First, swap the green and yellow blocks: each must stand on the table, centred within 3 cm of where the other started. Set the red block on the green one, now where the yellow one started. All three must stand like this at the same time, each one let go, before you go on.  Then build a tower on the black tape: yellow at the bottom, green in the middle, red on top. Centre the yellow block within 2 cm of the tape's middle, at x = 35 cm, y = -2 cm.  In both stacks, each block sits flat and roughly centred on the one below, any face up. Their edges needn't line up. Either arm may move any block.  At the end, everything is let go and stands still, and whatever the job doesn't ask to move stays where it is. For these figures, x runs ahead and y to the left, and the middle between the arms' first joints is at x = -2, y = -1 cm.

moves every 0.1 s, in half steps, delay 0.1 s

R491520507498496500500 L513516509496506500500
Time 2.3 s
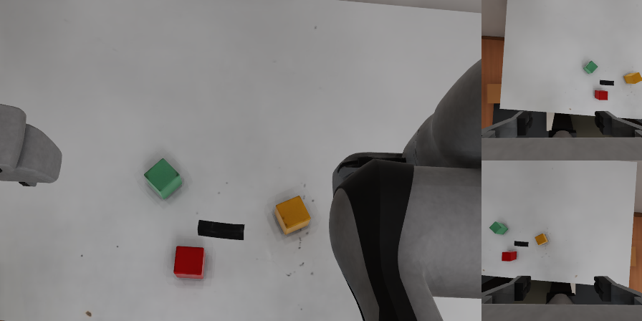C567 R551647299500600502600500498078e546571180 L424646304500600503600500496078e420571185

R479540514496490500500 L525534518494514500500
R460576527498482500500 L547562536494522500500
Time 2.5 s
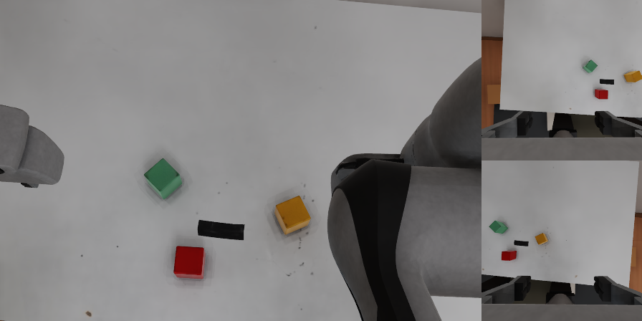C567 R550649299500600501600500500078e546571182 L426648305500600501600500493078e420570187

R451592534500478500500 L560576545498528498500
R445606534500476500500 L568588549500532498500
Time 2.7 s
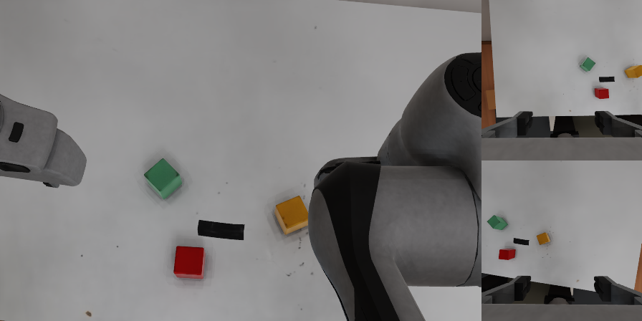C567 R546657302500600500600500507078e547568189 L431655309500600500599500484078e420567195

R443608537500476502500 L568592551502534498500
R443608541500476502500 L568592553500534500500
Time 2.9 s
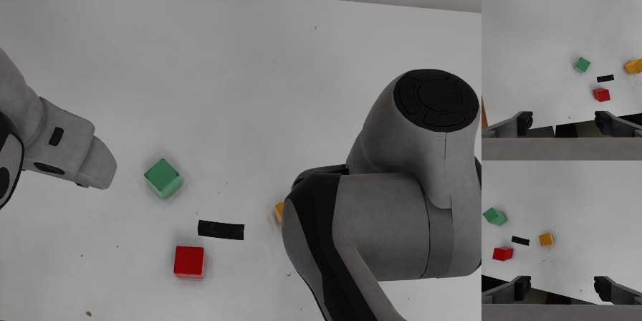C567 R540668305501600500599499517078e547565199 L438664313500600500596500471078e420565206

R443608541502476502500 L569590555500534500500
R445602538502476500500 L571588555500534500500
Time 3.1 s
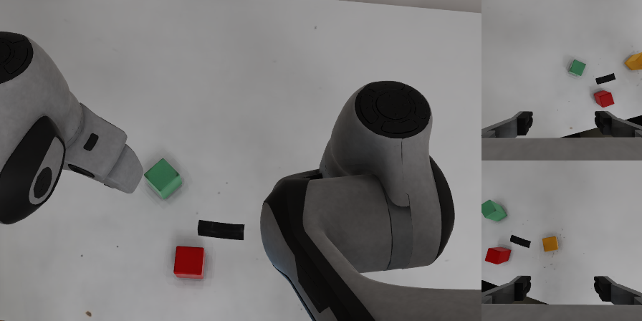C567 R534680309500600500597500526078e546563212 L445674318500600500591500459078e422563218

R447598536500478500500 L568590553500534500500
R460574529500482500500 L566588549500532500500
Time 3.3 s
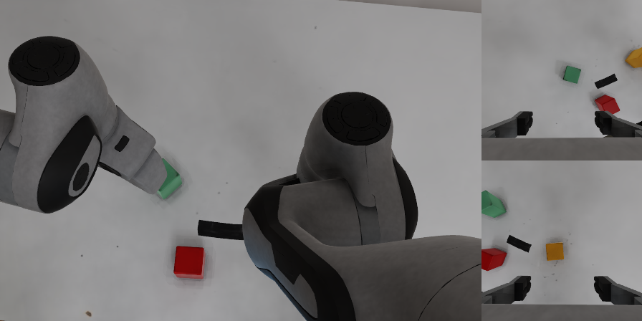C567 R528691312500600500594500534078e544564225 L452683324500600500585500448078e426564231

R470554524500486500500 L564584549500532500500
R487520513500494500500 L547562538500524500500
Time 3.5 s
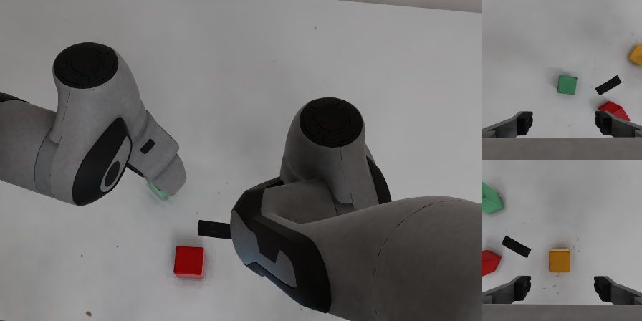C567 R524698315500600500592500540078e543566235 L459693328500600499578500437078e430567243

R494506504 L534544529500516500500
L513516515502508500500
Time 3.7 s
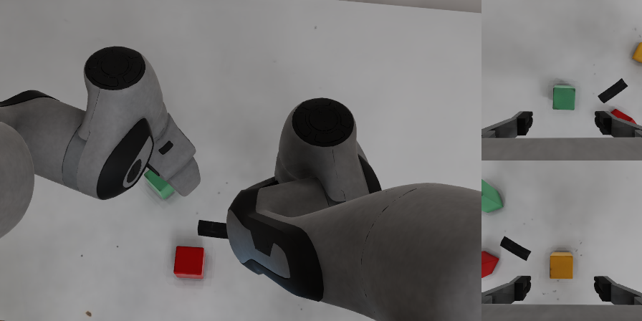C567 R523700316500600500591500541078e542566238 L464699332500600499573500431078e432570251

L504506504
hold
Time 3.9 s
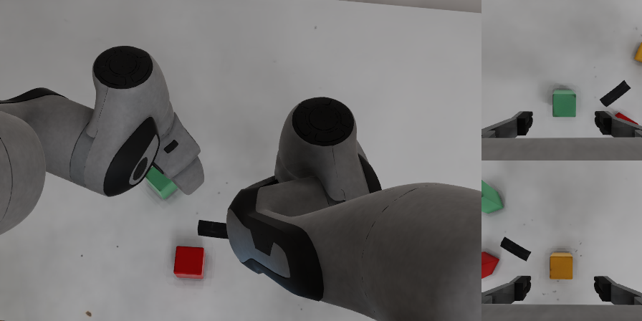C567 R523700316500600500591500541078e542566238 L465700333500600500571500430078e433571253

hold
hold
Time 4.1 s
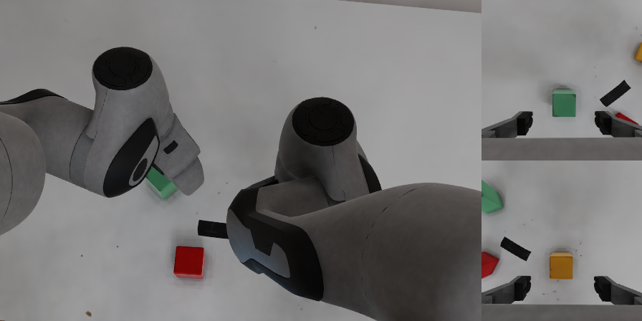C567 R523700316500600500591500541078e542566238 L465701333500600500571500430078e433571253

hold
R500516498 L502516500
R500534498 L506532498
R500562500 L508562497
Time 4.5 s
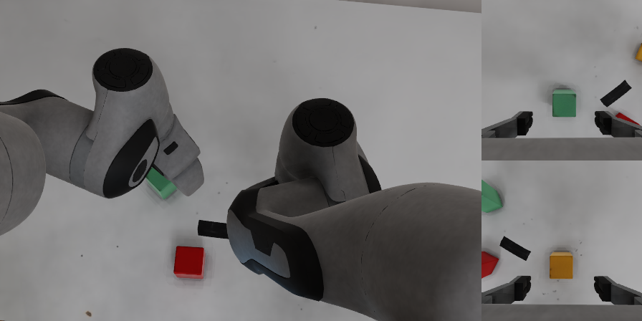C567 R523702316500600499591500541078e542567240 L465702333500600500571500430078e433572254

R500578502 L508576499
R500572502 L504572504
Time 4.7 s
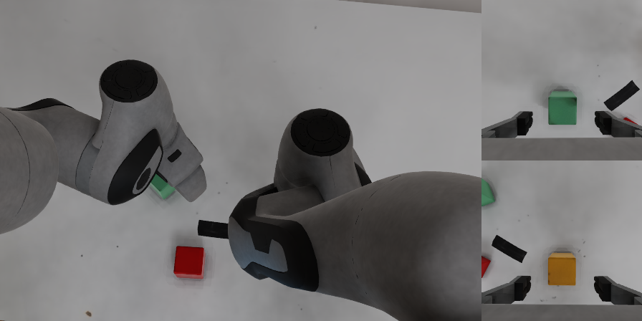C567 R523708315500600499591500541078e541569246 L466709332500600500571500430078e435574259

R500558502 L502558506
R498536502 L500536504
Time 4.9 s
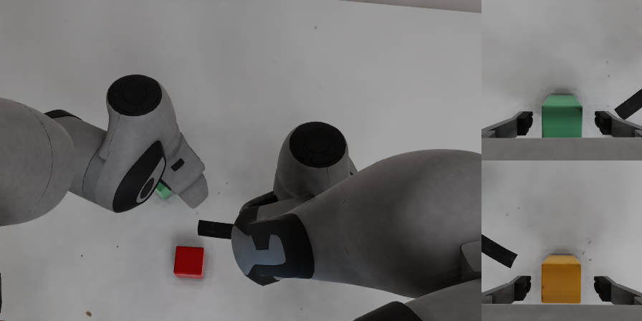C567 R523716315500600499591500541078e540572253 L466716332500600500571500430078e436578264

R498526502 L500526502
R498512504502500500460 L502512502500502500460
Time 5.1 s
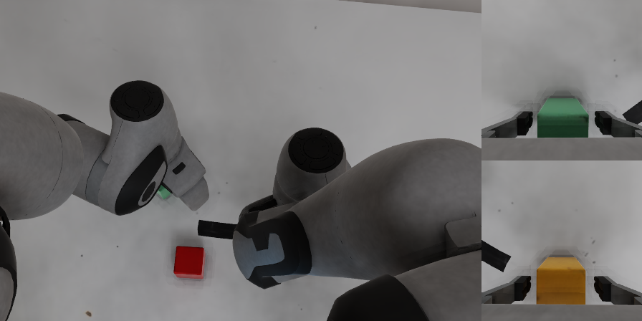C567 R523719315500600499591500541078e540574256 L466719332500600500571500430078e437579267

R498504504502500500460 L502504502500502500460
R498500502500500500460 L502500502500500500460
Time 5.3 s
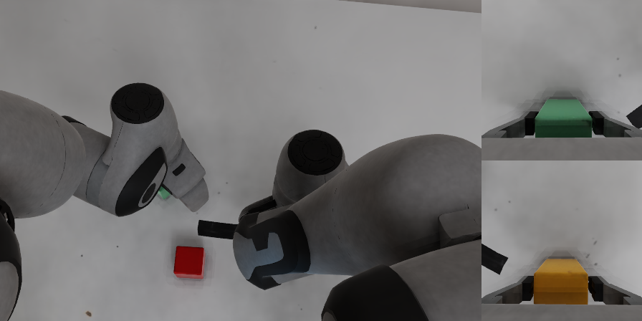C567 R523720315500600500591500541055e539575257 L466720332500600500571500430055e437580267

R498500500500500500460 L500502502500500500460
R500500500500500500460 L500502502500500500460
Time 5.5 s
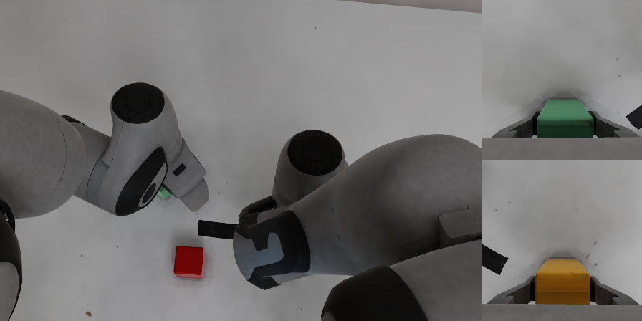C567 R523720315500600500591500541047e539575257 L466720332500600500571500429047e438580267

R498500500500500500460 L500500502500500500460
R500478500 L502480502
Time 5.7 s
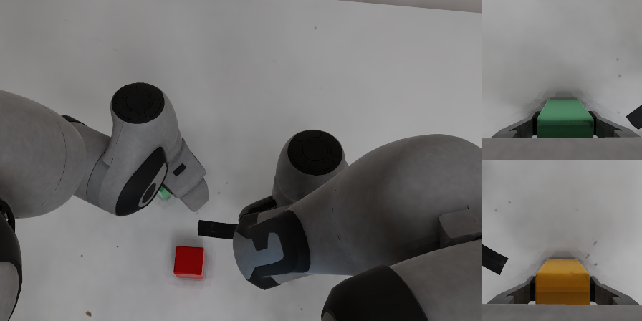C567 R523720315500600500591500541047e539575257 L466720332500600500571500429047e437580267

R500458500 L502460500
R529436488500508500490 L529440490498486500490
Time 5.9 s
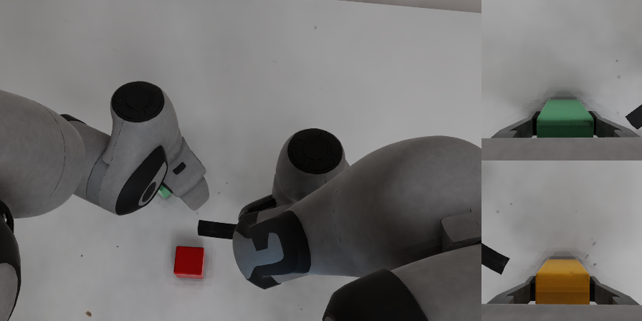C567 R523718316500600500591500541047e540573255 L466718333500600501571500429047e437579266

R558432475500518500490 L556434478498470500490
R595450462500522500490 L594458469498464500490
